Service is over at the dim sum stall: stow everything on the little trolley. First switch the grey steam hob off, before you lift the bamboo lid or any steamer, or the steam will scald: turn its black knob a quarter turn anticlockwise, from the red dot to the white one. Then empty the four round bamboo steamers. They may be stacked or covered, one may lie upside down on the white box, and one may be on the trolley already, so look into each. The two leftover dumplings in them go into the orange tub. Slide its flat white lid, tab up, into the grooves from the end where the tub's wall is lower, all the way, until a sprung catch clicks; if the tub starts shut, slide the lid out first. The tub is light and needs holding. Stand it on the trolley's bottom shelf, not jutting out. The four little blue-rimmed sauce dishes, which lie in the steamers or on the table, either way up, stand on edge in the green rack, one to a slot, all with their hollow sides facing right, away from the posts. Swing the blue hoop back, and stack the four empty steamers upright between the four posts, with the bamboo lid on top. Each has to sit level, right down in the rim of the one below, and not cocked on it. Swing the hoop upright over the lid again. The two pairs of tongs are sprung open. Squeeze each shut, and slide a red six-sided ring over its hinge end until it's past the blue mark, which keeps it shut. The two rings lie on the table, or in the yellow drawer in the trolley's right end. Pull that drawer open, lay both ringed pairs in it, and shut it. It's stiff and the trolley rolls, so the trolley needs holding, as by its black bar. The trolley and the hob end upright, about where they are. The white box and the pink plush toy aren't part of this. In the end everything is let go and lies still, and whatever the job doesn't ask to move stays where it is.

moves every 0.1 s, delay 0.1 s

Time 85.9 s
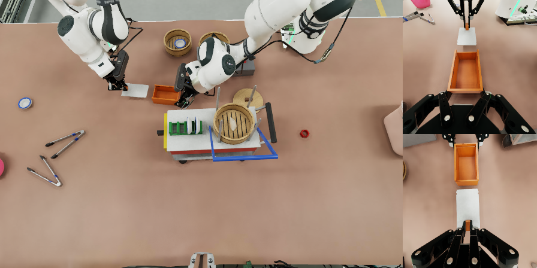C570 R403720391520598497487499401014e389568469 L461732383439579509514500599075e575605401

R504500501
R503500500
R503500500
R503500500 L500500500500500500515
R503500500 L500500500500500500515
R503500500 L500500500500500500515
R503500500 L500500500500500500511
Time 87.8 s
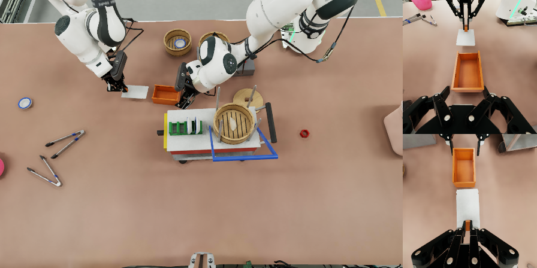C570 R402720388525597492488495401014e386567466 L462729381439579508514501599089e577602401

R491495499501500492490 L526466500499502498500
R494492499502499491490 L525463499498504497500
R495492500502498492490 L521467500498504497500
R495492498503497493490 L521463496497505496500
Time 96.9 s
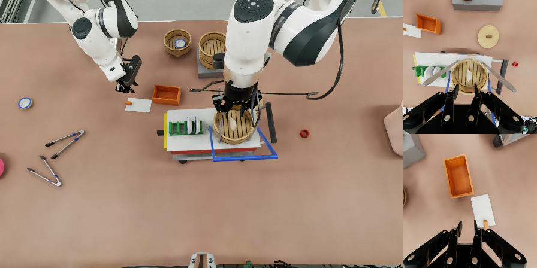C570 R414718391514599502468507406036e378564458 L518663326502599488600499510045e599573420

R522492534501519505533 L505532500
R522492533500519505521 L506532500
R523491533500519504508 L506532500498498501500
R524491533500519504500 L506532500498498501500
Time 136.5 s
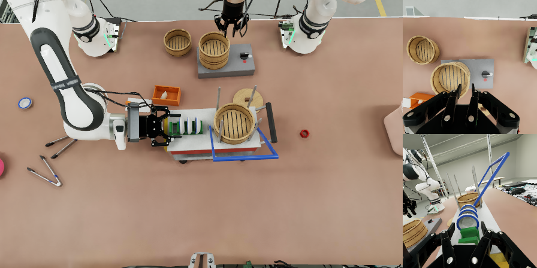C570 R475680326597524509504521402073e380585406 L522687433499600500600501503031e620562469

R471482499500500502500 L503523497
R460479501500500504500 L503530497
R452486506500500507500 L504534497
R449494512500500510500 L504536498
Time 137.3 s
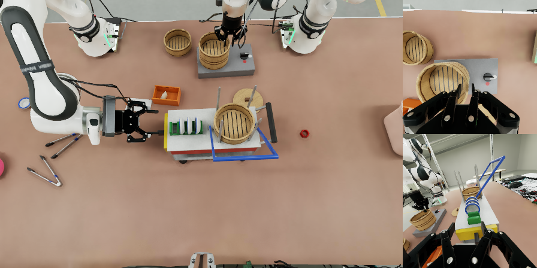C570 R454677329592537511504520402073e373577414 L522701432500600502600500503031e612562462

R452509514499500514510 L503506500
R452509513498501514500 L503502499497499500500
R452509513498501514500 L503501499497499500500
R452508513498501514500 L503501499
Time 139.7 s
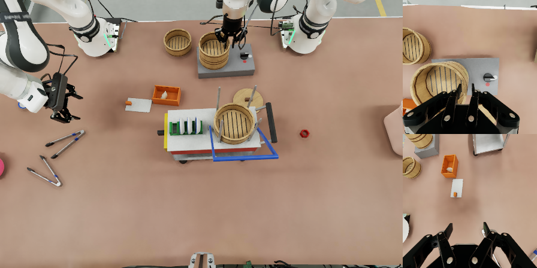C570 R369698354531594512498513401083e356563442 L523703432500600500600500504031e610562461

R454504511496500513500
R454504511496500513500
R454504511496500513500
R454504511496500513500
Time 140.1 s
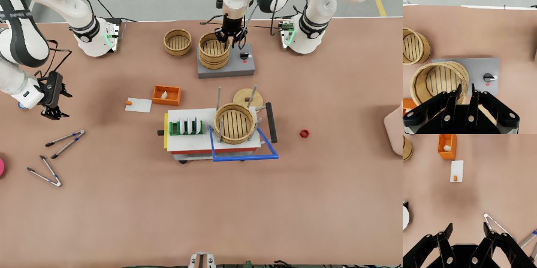C570 R355702358517598510498511401083e354562445 L523703432500600500600500504031e610562461

R454504511496500513500
R454504510496500513500
R454505510496500513500
R454505510496500513500
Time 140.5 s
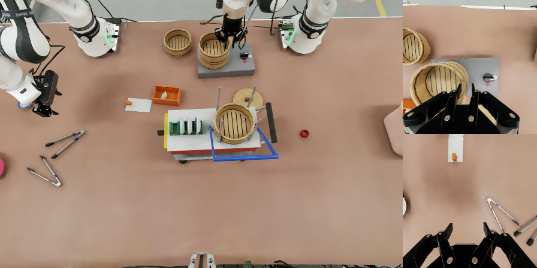C570 R340705362502600509498509400083e353562447 L523703432500600500600500504031e610562461

R454505510496499513500
R455505510496499513500
R455505510496499513500
R455505510496500513500
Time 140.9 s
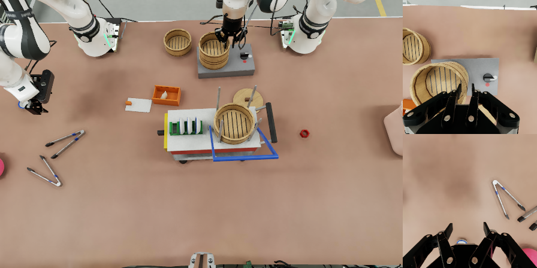C570 R326707366488599508498507400083e352562447 L523703432500600500600500504031e610562461

R454506510496500512500
R454507509496499512500
R453509509497499512500
R453511509497499513500
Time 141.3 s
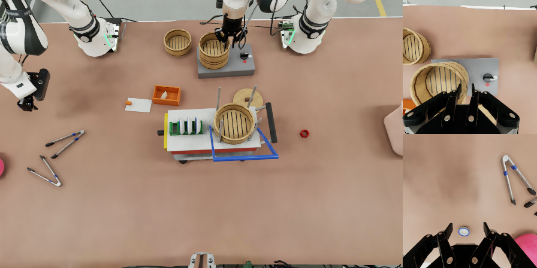C570 R312709370474596505499505400083e351562448 L523703432500600500600500504031e610562461

R453513508498500513500
R453515508498500512500
R453516507498499512500
R454515506499499511500
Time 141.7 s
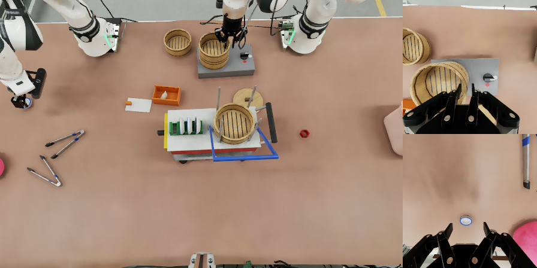C570 R299711375460592502499502400083e349562446 L523703432500600500600500504031e610562461

R463512501499500508500
R466510498499500508500
R469509495499499508500
R470509495499499507500
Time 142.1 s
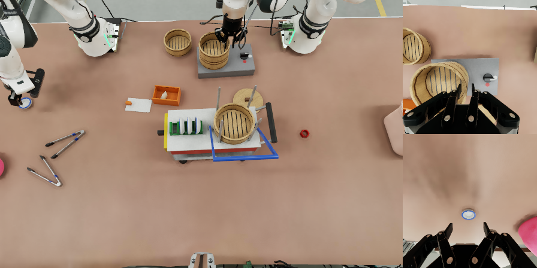C570 R290714379451587501500501400083e346564442 L523703432500600500600500504031e610562461

R473509496499499506500
R477507495499500504500
R480507495499500503500
R481506495500500503500
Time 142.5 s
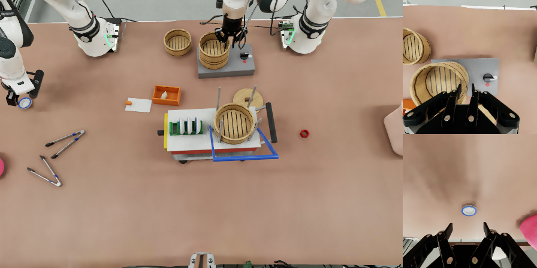C570 R284715380446584500500501400083e345564439 L523703432500600500600500504031e610562461

R482506495500499503500
R482506496500499503500
R481506496499500503500
R482506496
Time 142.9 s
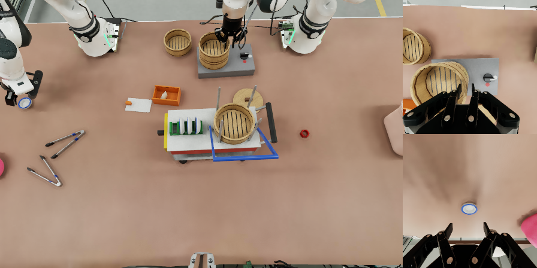C570 R281715380444583500501500400083e345565437 L523703432500600500600500504031e610562461

R485505495
R488505494
R491504494
R491504494
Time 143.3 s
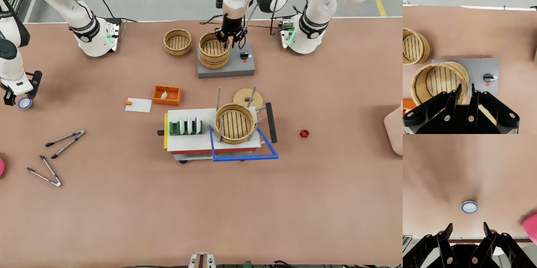C570 R279716381443582500500500400083e344565436 L523703432500600500600500504031e610562461

R492504494
R492504494
R492504495
R494504496
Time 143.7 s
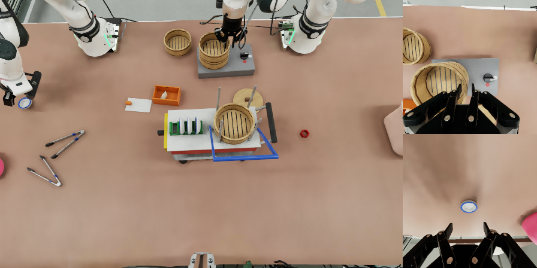C570 R278716380443582499500500400083e344566435 L523703432500600500600500504031e610562461

R497503498
hold
hold
R501498500
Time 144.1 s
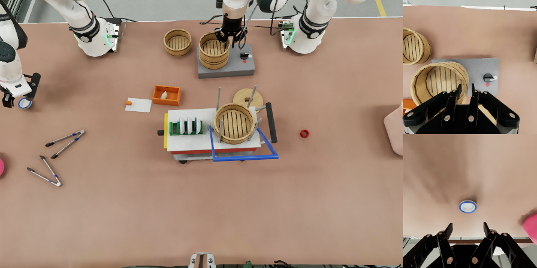C570 R277717379443582500500500400083e343567432 L523703432500600500600500504031e610562461

R501497500
R501497500
R501497500
R501497500
R501497500
R501497500
R501497500
R501497500 L500500499500500500468
R501497500 L500500499500500500468
R501498500 L500500499500500500469
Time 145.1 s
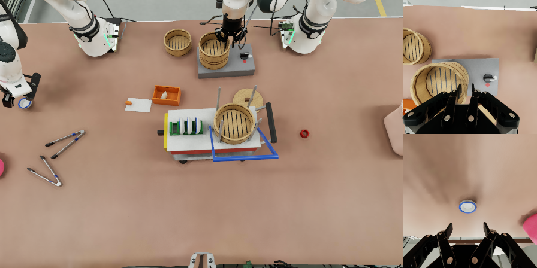C570 R277717379443582500500500400083e343567432 L523703432500600500600500504022e610562461

R501498501 L500500500500500500486
R502499502 L500500500500500500492
R502500502 L500500500500500500492
R502501503 L500500500500500500492
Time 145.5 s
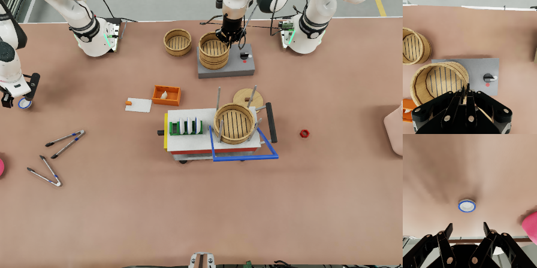C570 R277717379443582499500499400083e343567433 L523703432500600500600500504007e610562461

R502501503
R502501503
R501500502
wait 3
R500506501501499501500 L500490500
R499513502 L500480500
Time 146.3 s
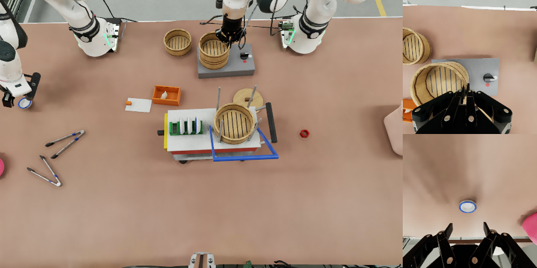C570 R277717379443582499501499400083e343566433 L523703432500600500600500504007e610562461

R499519502 L500466493499498500492
R499524502 L500454486497496501492
R498528501 L501449481496494502492
R498531499 L503448475495491503492
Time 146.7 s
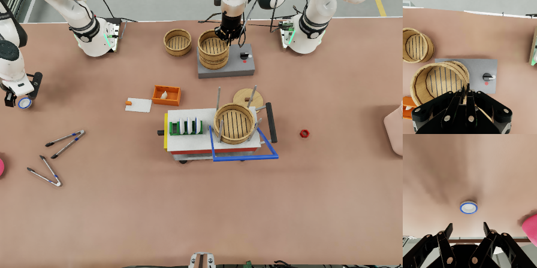C570 R278718380442581498502499400083e343567432 L522697431502600502600498507007e613562462

R498532496 L504450470494488503492
R497532493 L505453466494486503492
R496528492 L505464472495488503492
R496527492 L505465470494487502492
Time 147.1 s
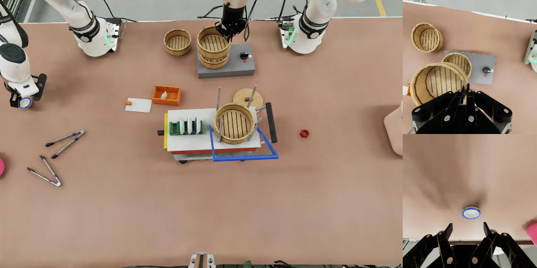C570 R278723382442581499502500400083e342569427 L521684424499600500598501517007e619562467

R496526492 L505465469494486502492
R496526492 L505460465494484502492
R497523493 L505465469494488501492
R497520493 L505463467493487501492
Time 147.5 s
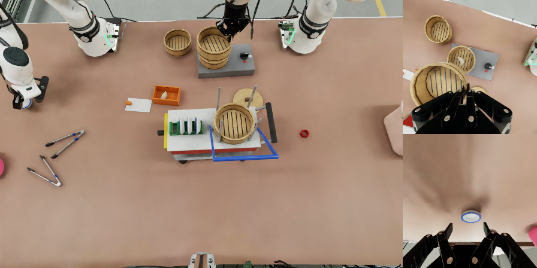C570 R278727382441581499502500400083e342571423 L521676416497600498595503530007e621562470

R497517493 L506462465492486501492
R497515493 L506459461491484502492
R497515494 L507466467492487501492
R497515494 L507464466492487501492
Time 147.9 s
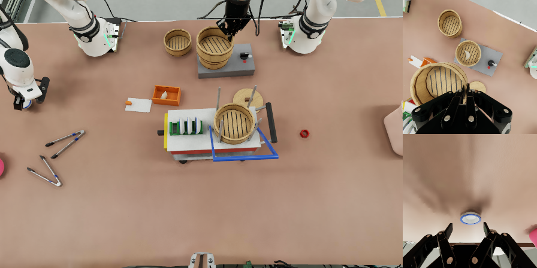C570 R278728381441581499502500400083e341572421 L520667408495600495590507542007e621562471

R497514496 L507463465492485501492
R498513499 L506459462491483502492
R499510501 L506466469492487501492
R499505502 L507465468492487501492
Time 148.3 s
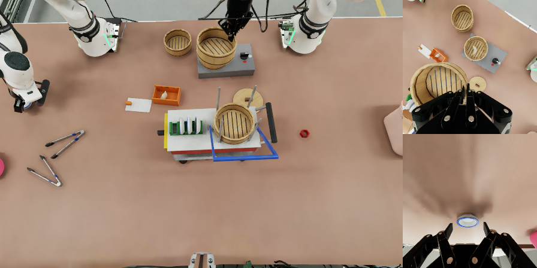C570 R278731379442582499501500400083e340574418 L519658400493599491583511554007e621562471

L507464467492485501492
R500496501 L507460462492483502492
R501495501 L507467469493487501492
R501495501 L508466467493487500492
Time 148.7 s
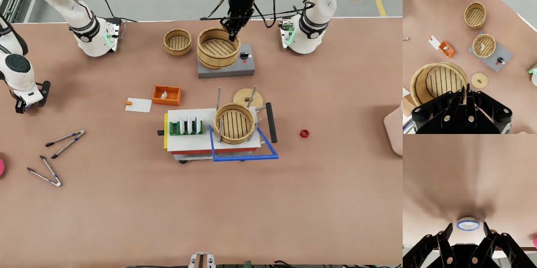C570 R277733380443582500501501400083e340575416 L519650392491599487575515565007e621562471

R501495501 L507465466493485500492
R501495501 L506461461493483500492
R501495501 L505468468494487500492
R501495501 L504469466495487500492
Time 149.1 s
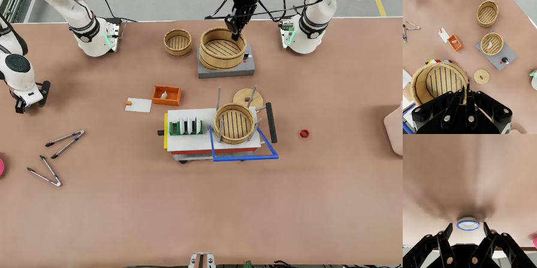C570 R277733380443582500501501400083e340575416 L520640384491598483565519574007e620562471

R502496501 L503469463495485499492
R502497502 L503466459495484499492
R502499504 L502464455496482499492
R502500504 L501464453496481500492
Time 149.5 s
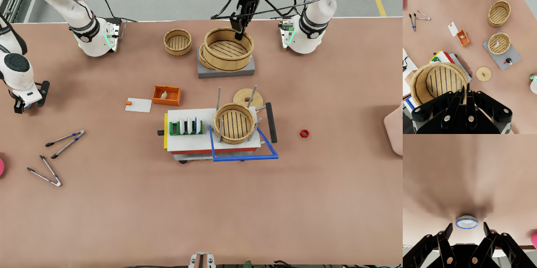C570 R277732379442582499501500400083e340575417 L521632376492598480554521582007e618562468

R501500504 L500473461496485499492
L499478459496484500492
L498481457495481500492
L497488452494477501492
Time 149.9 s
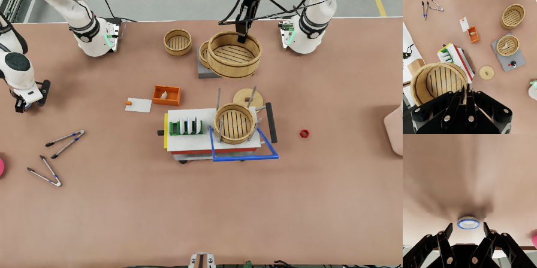C570 R278732380443582499501500400083e340575417 L521624366494597478539523589007e614562462

L496494450493476501492
L496498460494482500492
L495503465494484501492
L494505470493486501492
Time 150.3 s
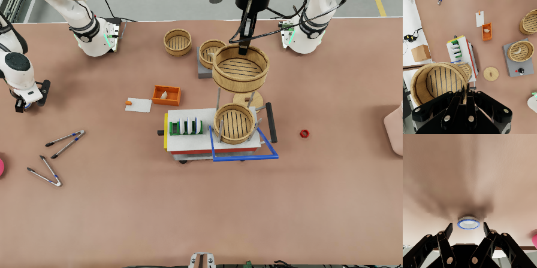C570 R278732380443582499501500400083e340575417 L521624355497597475520525595007e611562455

L495505472492487501492
L496503475492489501492
L497500479493492501492
L497498480493493501492
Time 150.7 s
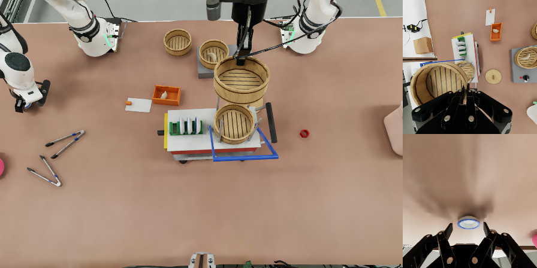C570 R277732380442582500501500400083e340575417 L519628350499596473508527596007e609562450

L498497481493494500492
L498497481493494500492
L497497481494494500492
L497498481494494501492
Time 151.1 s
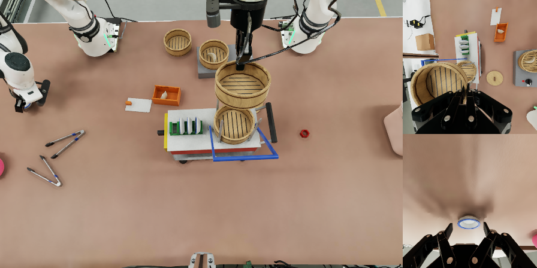C570 R277731380442582500501500400083e340574417 L519630347500596471502529596007e608563448

L497497482494495501492
L497496484494496500492
L498494486494498500492
L498492488494499500492
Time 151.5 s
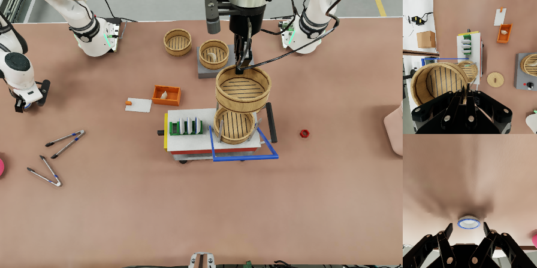C570 R277731380442582500501500400083e340574417 L519632345501596471497529596007e608563446

L499491489494499500492
L499491489494499499492
L499491490494499499492
L499493492496499500492
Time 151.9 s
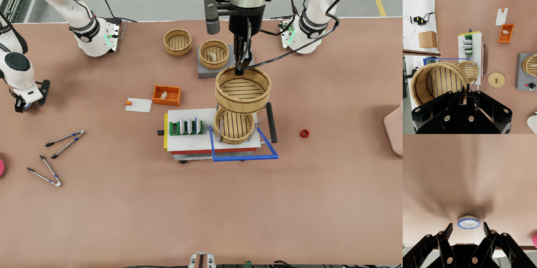C570 R277731380442582500501500400083e340574417 L519631344501595469497531595007e607563446

L499496495
L500499497
L501500498
hold
